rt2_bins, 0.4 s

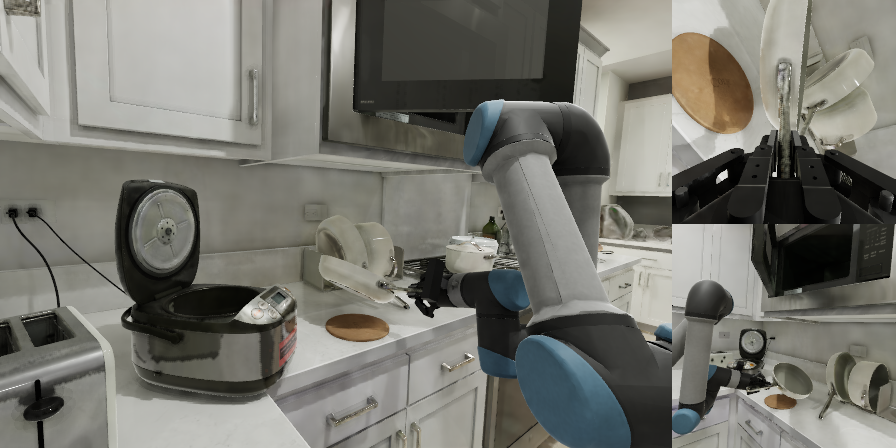R 529 -98 142, 94 -17 -29, 18 -47 86, 12. Camera -21 568 393, 80 -59 -9, -59 -81 3

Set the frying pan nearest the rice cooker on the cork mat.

0 111 142 102 69 123 136 254
